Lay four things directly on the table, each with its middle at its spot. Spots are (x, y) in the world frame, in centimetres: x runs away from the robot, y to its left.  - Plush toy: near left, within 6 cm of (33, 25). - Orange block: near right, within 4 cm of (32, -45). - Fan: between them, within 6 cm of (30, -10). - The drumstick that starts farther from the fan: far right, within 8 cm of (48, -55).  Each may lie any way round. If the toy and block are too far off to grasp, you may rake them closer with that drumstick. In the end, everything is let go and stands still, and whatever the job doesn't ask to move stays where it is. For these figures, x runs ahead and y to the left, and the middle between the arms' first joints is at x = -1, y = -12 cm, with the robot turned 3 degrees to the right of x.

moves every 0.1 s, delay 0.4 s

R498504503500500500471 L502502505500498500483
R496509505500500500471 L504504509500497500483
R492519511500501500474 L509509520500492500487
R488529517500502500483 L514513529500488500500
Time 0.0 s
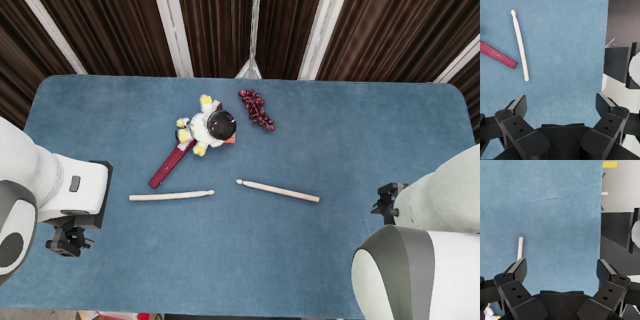C568 R562643270501600498492498400085e553558152 L436645279501600498496498400085e428558162

R484538521500503500492 L517517537499485500500
R481544522499503501500 L519520541499483500500
R480545523499504501500 L518521543498481500500
R481545523499504502500 L518521544498480500500
R481544523499504502500 L517520544499478500500
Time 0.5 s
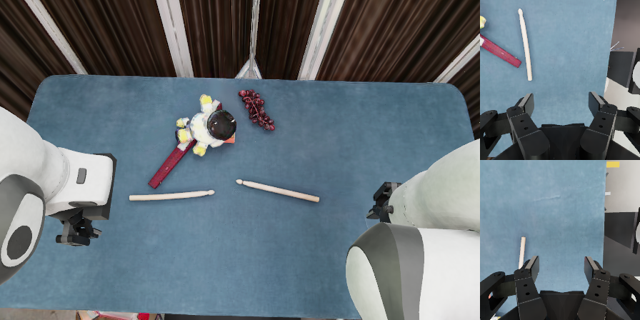C568 R561647273502600500492500400056e553557156 L438646284501600500505500400068e429556168

R481544522499504502500 L516520545499477500500
R481543522499505501500 L516520544499476499500
R480543523499505501500 L516520544499476499500
R480543524499505501500 L517520544499475499500
R480542525500505502500 L517520544499475499500
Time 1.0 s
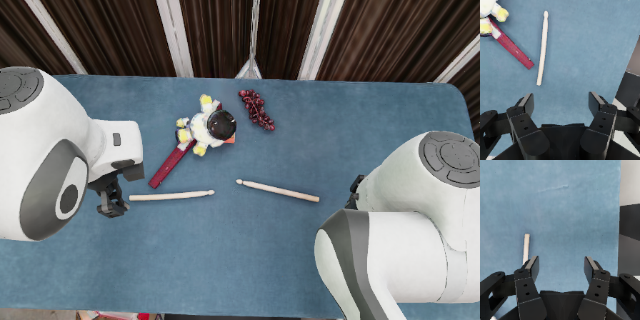C568 R555660281502600499489500401056e553553169 L445652297500600499529499404068e431552184

R480542526500505502500 L518520544499474499500
R480541527499505502500 L517521544500474500500
R480542527499505502500 L517521545500473500500
R480542528499505502500 L516521545500473500500
R480543528499504502500 L515521545500474501500
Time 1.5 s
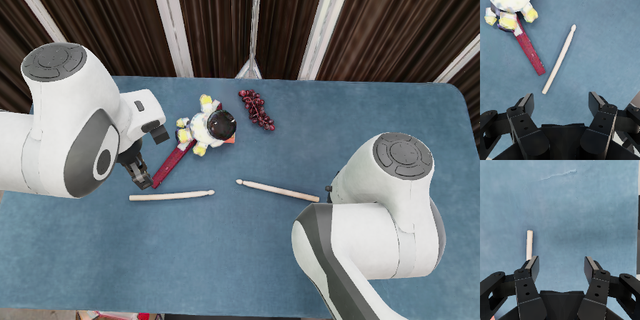C568 R550672287502600500485500401056e553551183 L451657309500600499553499415068e433551199

R480543528499504501500 L514521545500474501500
R480542529499504501500 L514522545500474502500
R480542530500504500500 L515522546500474502500
R480541531500504500500 L516522546500475502500
R479540532500503500500 L517522546500475501500
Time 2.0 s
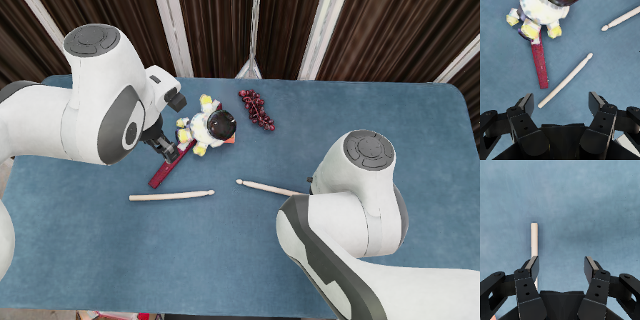C568 R545685294500600500481500402056e553552200 L457663323502600499578498437068e435553215

R478537533 L518522546500476501500
R477535535500502500500 L518522545500476501500
R478531535 L517522545500477502500
R479527534 L516522545500478502500
R484521527 L516522545500479502500
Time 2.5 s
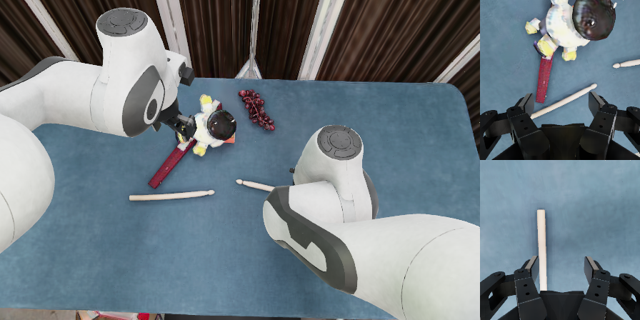C568 R538698304499600499477499403056e552557218 L463670338502600499595498468068e436559231

R489517520 L516523544499479502500
R495512513 L515523543499480503500
R498509508 L514524542498481503500
R500507506 L514524540498483503500
R500506505 L513524538498486503500
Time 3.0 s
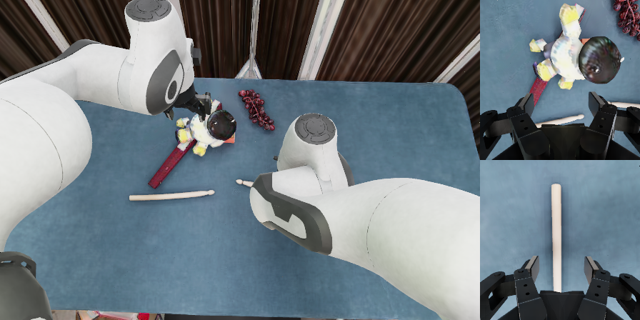C568 R532704312499600499476499403056e551562229 L469675350503600501600497493068e438566243

R500506504 L509520530498489503500
R500506504 L507518526499493503500
R500505503 L505515522499496503500
R500504502 L504513519499498503500
R500502501 L503511516499499503500
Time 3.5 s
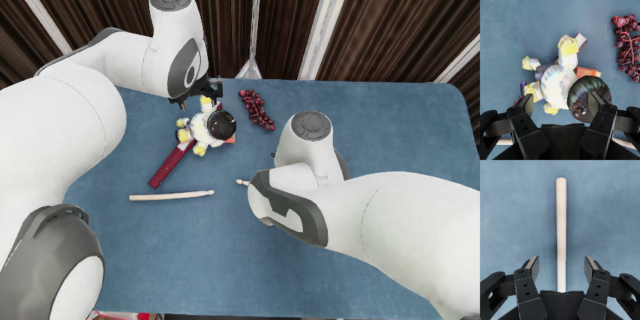C568 R531705314499600499475499403056e551564231 L476683364503600501599497515068e442577255

L503510514499499503500
L501509510499499503500
R500498500 L501508509498499503500
L500508509498499503500
L501509509499499503500
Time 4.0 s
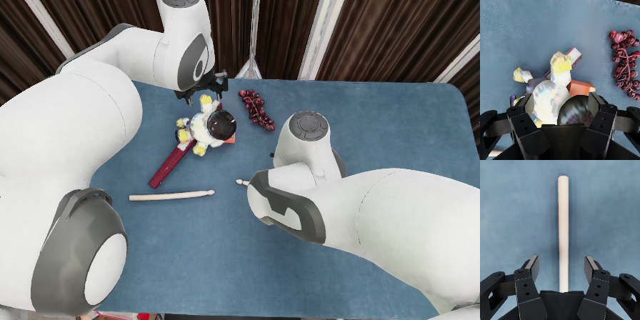C568 R531707315499600499475499403056e551564233 L478687370503600501598497518068e444583260

L501509509499499503500
L500508506499500503500
L499506504499500503500
L498505503499500503500
L498503502499500504500
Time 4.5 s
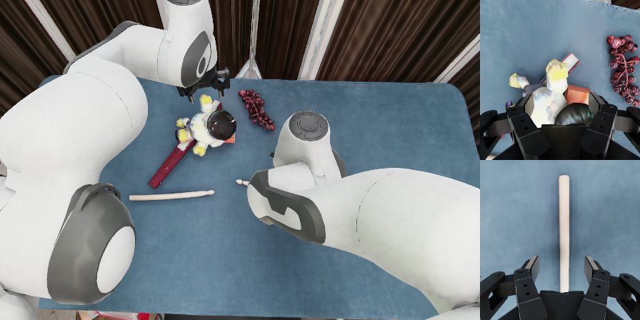C568 R531707315499600500475499403056e551565233 L479688373503600501598497518068e445587263

L497503501499500504500
L497503501499499503500
L498503501
L499503501
L499502501
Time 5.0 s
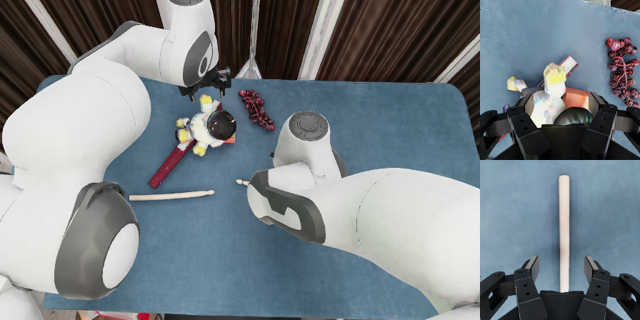C568 R531707315499600500475499403056e551565233 L480689374502600501598498518068e446588264

hold
hold
hold
hold
hold
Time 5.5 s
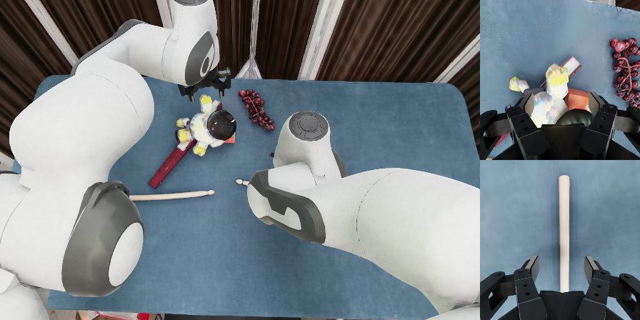C568 R531707315499600500475499403056e551565233 L479690374500600500598500519068e446589264

R500500498
R500500498
R500500498
R500500498
R500500498
R500500498
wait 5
R498504499 L498503501499501500500
R495508498 L495507503
R493518498 L492517505499503500500
R492528499 L490527508500505500500
R494533502 L492535509500505500500
R496537505 L495539510501504499500
R499531507 L498532512502504499500
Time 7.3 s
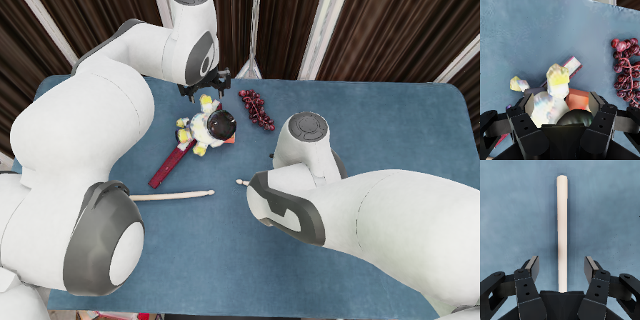C568 R530707314499600499475499403056e550565233 L478691374500600499598501519068e446590265

R500523508 L500525512503503498500
R499515510 L500514513503503498500
R498509511 L500506513503503498500
R498507512 L500503512503503499500
R498507511 L500502511503502499500
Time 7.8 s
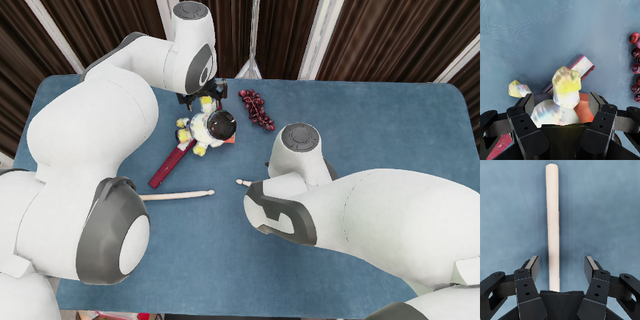C568 R529715311500600498475498403056e549567236 L476701373498600496599502517068e447594267

R498508510501499500460 L500503510503502499460
R499508507500499500460 L500504509503502499460
R499506505500500500460 L500504508502502499460
R500503503500500500460 L499504506502501499460
R500500501500500500466 L499503504501501499460
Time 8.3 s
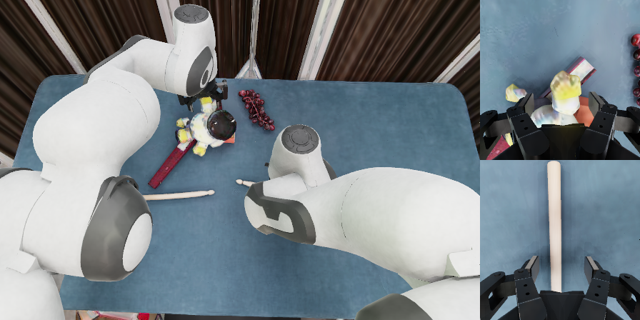C568 R529716313500600499475499403055e549568238 L476703374499600497599502516066e447596268

R500498499500500500475 L500501502501500499463
R500497498500500500484 L501499501500500499468
R500496497500500500486 L501498500500500499469
R500487497500500500486 L501489500500500499470
R500478497500500500486 L502480499500500499470
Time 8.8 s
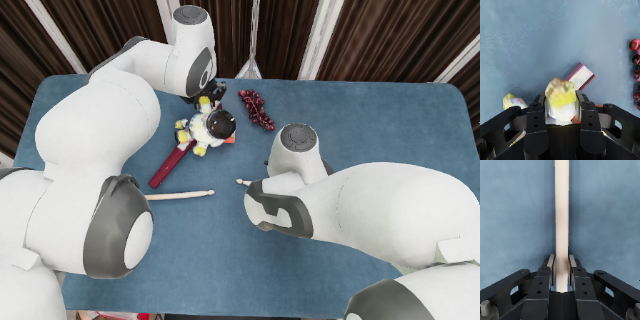C568 R529718315499600499476499403015e549570240 L476704376499600499599501515032e447597268

R500468497 L502467498
R500459496 L502456496
R501464493 L501458492
R500471491 L501465489496500500490
R500480488 L501474486496500500490
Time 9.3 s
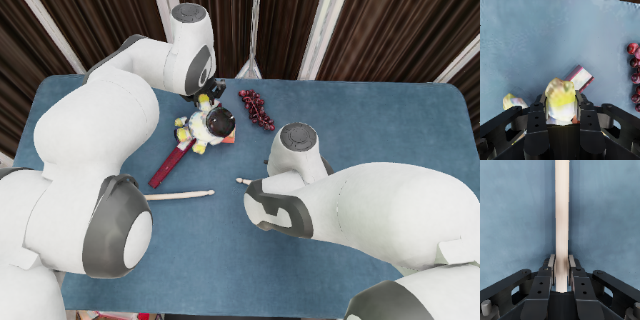C568 R528716316499600501476500403014e549569239 L476701378500600501599500514030e446596268

R500487486497500501490 L501482486496500500490
R500491486497500501490 L501488486496500500490
R500492486497500501490 L501490486496499500490
R500492486497500501490 L501491486496499500490
R500491486497500501490 L501491486496499500490
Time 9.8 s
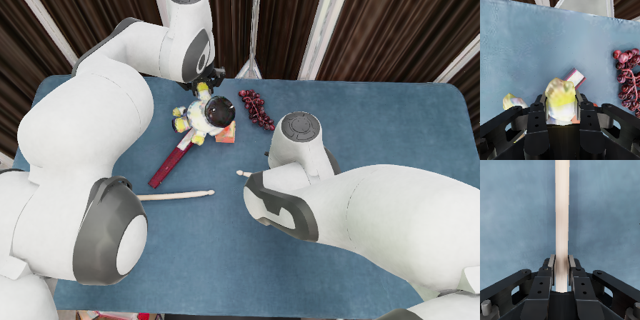C568 R529709318501600502476502403014e549566235 L476692380500600503599500514029e446593267

R500491488 L501491486496499500490
R501492492 L501491486496499500490
R502495495 L502492488496499500490
R502498498 L502494491
L502497494
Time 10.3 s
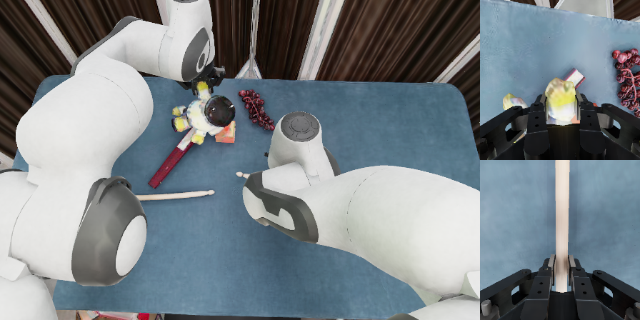C568 R528708315500600500475500403014e549565234 L476691379499600502599500514029e446593266

R500503501 L502501496
R499503502 L501503497
R498503502 L501503498
R499502502
R499502502
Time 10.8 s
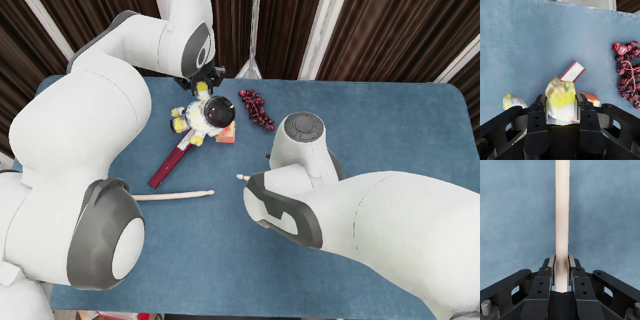C568 R529706314500600499476499403014e550564232 L476688377499600499599501514029e446591265

R499502503 L500499502
R499502503 L500499502
R499502503
R499502503
R499502503
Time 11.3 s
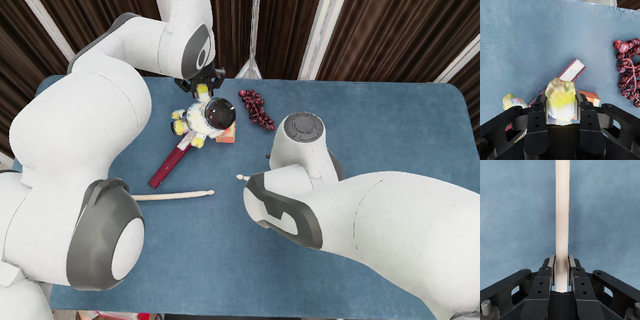C568 R529706314500600499476499403014e550564232 L476689376499600498599501515029e446591265

R499502503
R499501503
R499501503
R499500502
R500500501
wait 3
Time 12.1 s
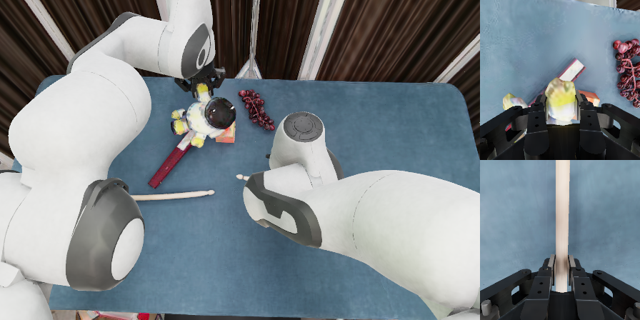C568 R528707314500600499476499403014e550564232 L476689376499600498599501515029e446591265

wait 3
R506500500 L497502495
R512500500 L493502491
R526500499 L484503480
R539500499 L477502470
R549499497 L471501461
R553499495 L468500455
R553498494 L466500452
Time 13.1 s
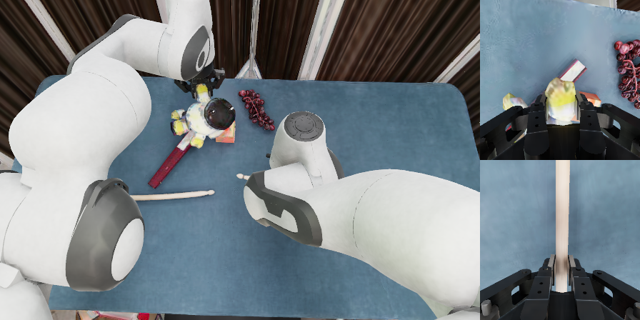C568 R529707314500600499476499403014e550564232 L476690376499600499599501515029e446590265

R550497492 L466500451499503500490
R549495492 L467500450499504501490
R548494491 L469500451498504501490
R548493491 L470500452498504502490
R549493491 L469500454498505502490
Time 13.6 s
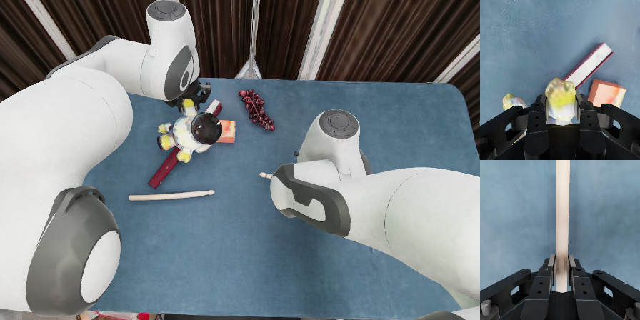C568 R549708315500600498475498403014e556564233 L464693363498600499599502517029e442580258

R549493491 L469500456498505503490
R548493491 L468500456499505504490
R548493491 L467500457499506504490
R547492492 L467500458499506505490
R547493494 L467500458498506505490
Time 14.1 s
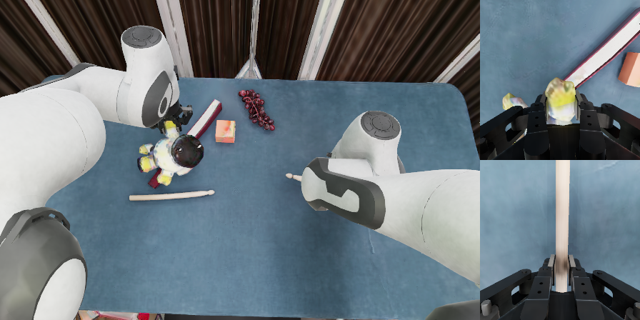C568 R567708315499600498475498403014e561564232 L453695348496600496599505516029e439570249

R548493496 L467500459498506505490
R548497497 L468500460498506505490
R547502498 L468500461499506505490
R543513498 L467500461499506505490
R540523499 L467500461499506505490
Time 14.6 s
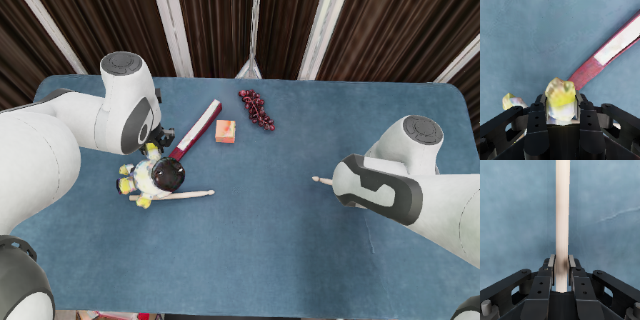C568 R585707312500600499475499403014e567564231 L441697333491599493598510514029e436564241

R529530501 L467500461499506504490
R520532503 L467500462499506504490
R510525504 L467500462499506504490
R505515505 L467500463499506504490
R503507505501499500540 L468501464499506504490
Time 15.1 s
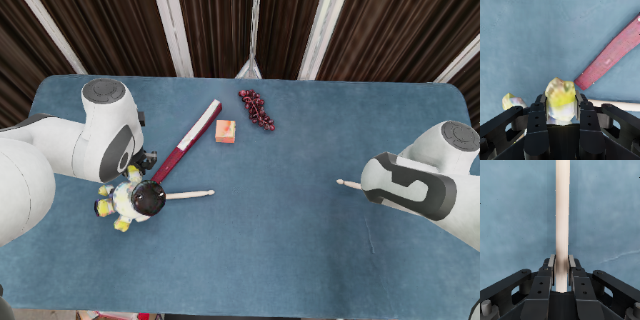C568 R601711310500600499475499403014e572566233 L430699318486598490598515512029e433560234

R503501504501499500540 L468502466499506504490
R503499503501499500540 L469506467499506503490
R502499502501499500532 L470509469500505502490
R502492502501499500523 L473517473500505502490
R502486501501500500514 L475523477500504501490
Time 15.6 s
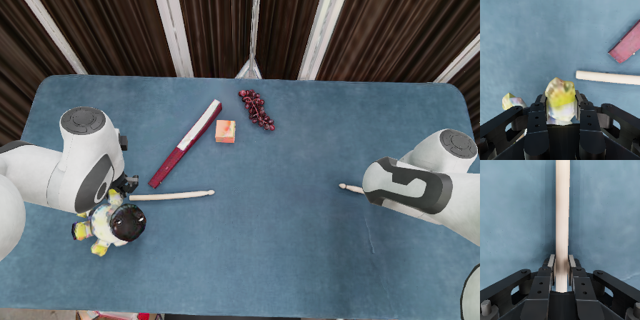C568 R603717311499600499475498403024e575571237 L418701303481598488598520509029e431557228

R500472501501500500506 L482524486500504501490
R497458500 L486524493500504501490
R495459498 L490519500500504502490
R485456499 L493513504500503502490
R474458500 L494509507
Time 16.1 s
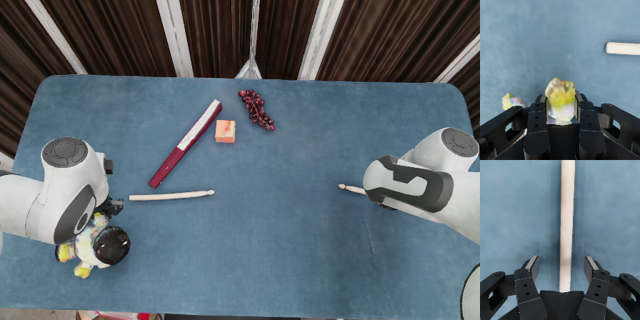C568 R603716312499600500476500403056e575570237 L410707293480597488598521508029e428556226

R462466503 L494505508500502502539
R454472505 L494504508500502502539
R450482507497501501529 L494503508500502502539
R450488508497501500529 L494503508500502502531
R452493509497501500526 L494495507500502501522
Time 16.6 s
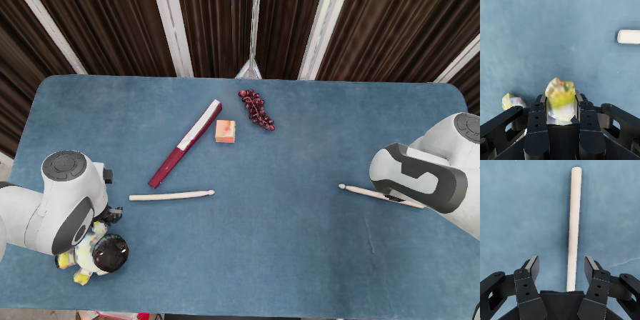C568 R602704316500600502477502403056e572566232 L409711290481597488598520507029e428557229

R455495510497501500518 L495487506500501501513
R459496510497501499509 L497473504500501501522
R463498511497501499500 L499459501499501501517
R470500509497501499500 L500455498499501500513
R470501510497501499500 L500447496498502500505
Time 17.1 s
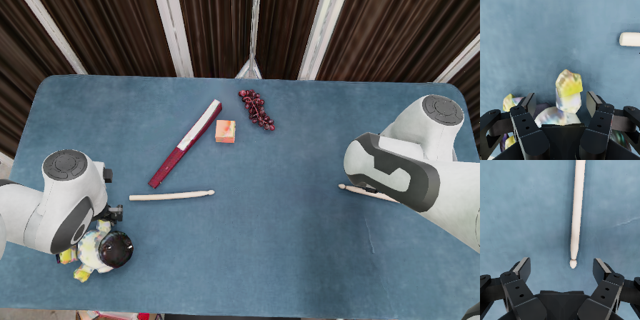C568 R584699321498600502478502402081e566564230 L408711291479597489598521506066e427557229

R468502511497501498500 L501444494
R475502509497501498500 L503455492
R470502511497501498500 L504464491
R467502512497501498500 L505472491498501498500
R463501514497501498500 L506482490497501498500
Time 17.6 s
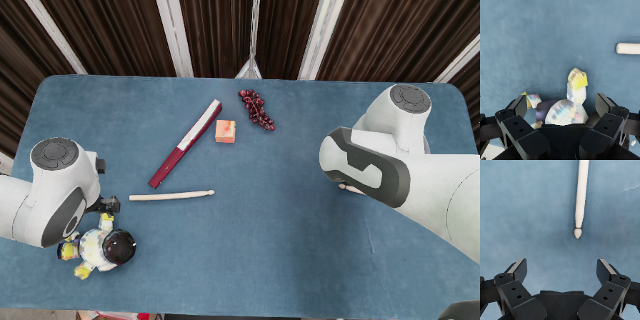C568 R570698326497600502479501402085e562564232 L406701294478597491597523506085e427554221

R459501516497500497500 L506489490497501498500
R458502517497500497500 L506493489497501497500
R458502517498500497500 L506495489497501497500
R459503518498501497500 L506495489497501497500
R460503518498501497500 L506495489497501498500
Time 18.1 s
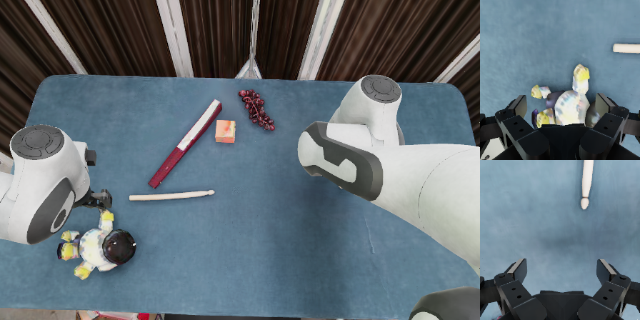C568 R556699332497600502479501402085e559567236 L406690294477597492597524506085e427552211

R460502518497501497500 L505495491497501498500
R460502518497500497500 L503495494
R460502519498500497500 L501497497
R460502520498500497500
R460502520498501496500
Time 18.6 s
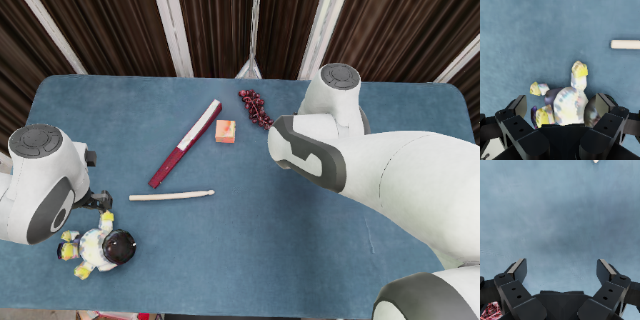C568 R539699339496600502480501402085e554571241 L407689292478597489597522505085e427551209

R460502520498501496500
R460502520498501496500
R459503520498501496500
R460504521498501497500
R460504521499501497500
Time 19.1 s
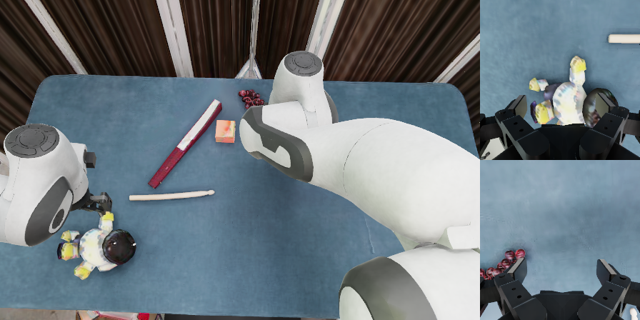C568 R525700345496600501481500402085e549575245 L407688291479597489598521505085e427551207

R461506521499501496500
R465507520499501496500
R472506517499501496500
R478506515499501496500
R483505513499501496500
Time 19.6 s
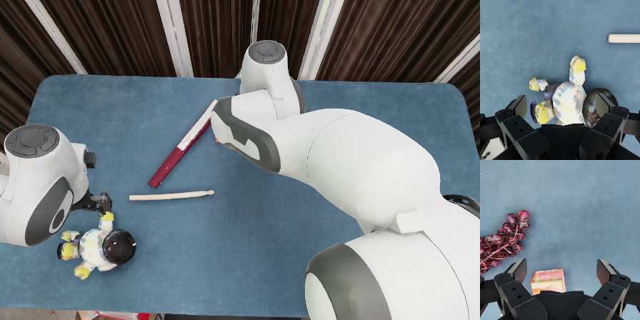C568 R507701352496600501481500402085e542583251 L407688291479597489598521504085e427551207

R486504512499502496500
R488503510499502496500
R490502508499502496500
R494500506500501496500 L500500502
R495500505500501496500 L500499502
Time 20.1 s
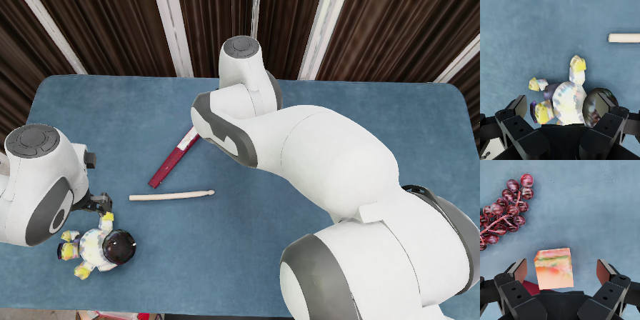C568 R498704356496600500482499402085e538590255 L407689291479597488598521504085e427551208

R495500505500501496500 L500499502
R494500505499501496500
R494500504499502496500
R496499503499502496500
R498499502500502496500
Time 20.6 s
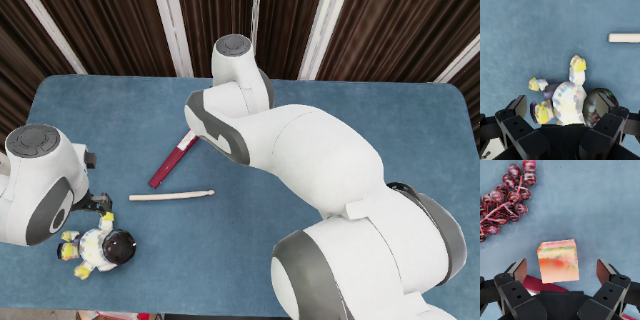C568 R494705359495600500482499402085e536594257 L407689291479597488598521504085e427551208

R500498502500501496500
R501497501500501496500
R501496501500501496500
R501496501500501496500
R500497500500501496500
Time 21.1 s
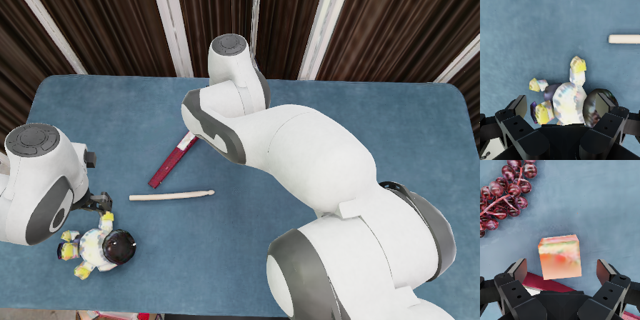C568 R492706360495600500482499402085e535596257 L407689291479597489598521504085e427551208

hold
hold
hold
R502501501
R502500501
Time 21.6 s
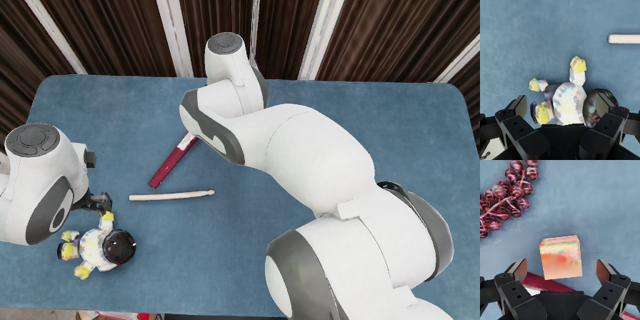C568 R492705360499600500481500402085e535596257 L407689291479597489598521504085e427551208

R502500501
hold
hold
hold
hold
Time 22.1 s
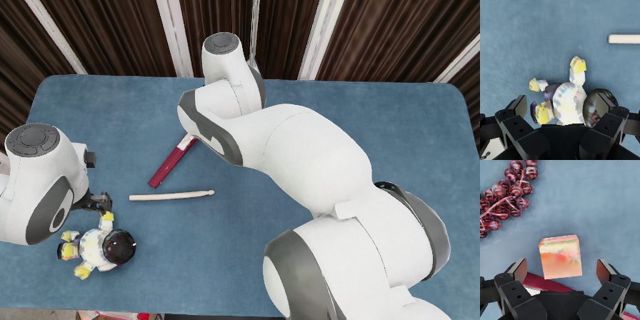C568 R492706360499600500481500402085e534596258 L407689291479597489598521504085e427551208

hold
R498504500500498500500
R496508500499496500500
R494518501499492500500
R493527502499488501500
R494531502500489501500
R495532503500492501500
R495523504501495502500
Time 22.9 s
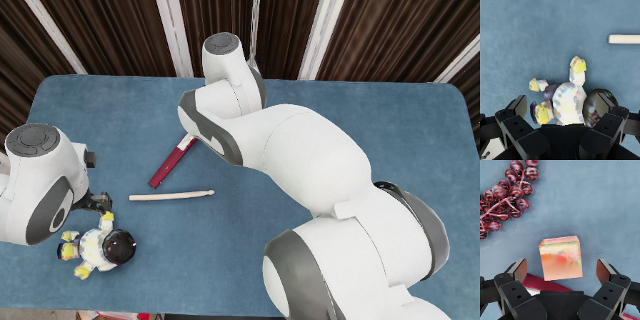C568 R492707360500600499482499402085e534598258 L407689292479597489598522505085e427551208

R495514506502497502500
R495506506502498503460
R495501506503498503460
R495499506502498503460
R495500505502498502460
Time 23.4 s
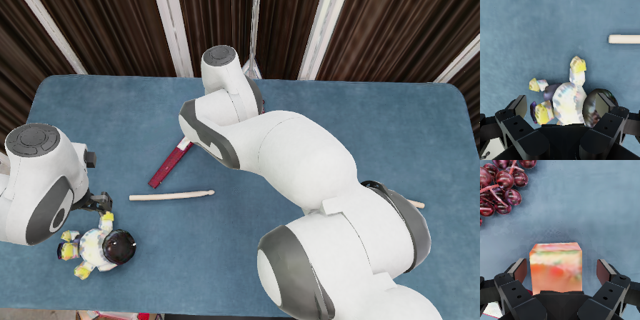C568 R492717359501600497490497401085e533603260 L407689292479597489598522505085e427551208

R496500504502498502460
R496501503502498502460
R497501501501499502460
R498499500500500501460
R500490499
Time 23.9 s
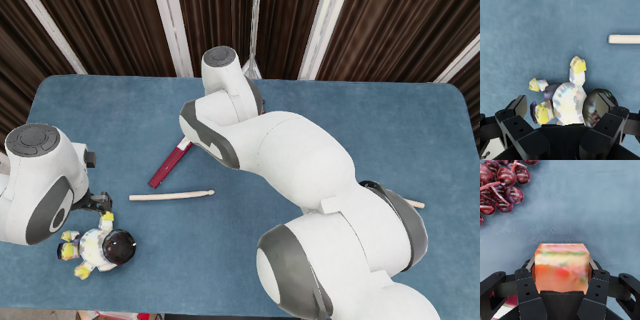C568 R491717360501600498491498400055e533604261 L407689292479597489598522505085e427551208

R501481499
R501467499
R502455498
R504454495
R505458492
